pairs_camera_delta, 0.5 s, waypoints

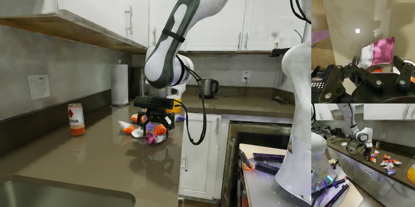R 1 135 685, -2 97 22, -98 -6 20, 88. Camera 307, 2 -98 -22

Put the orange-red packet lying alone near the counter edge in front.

position x=+16 y=-102 z=+24 rotation rx=-0.1 ry=+7.4 rz=+1.5 grip=-1
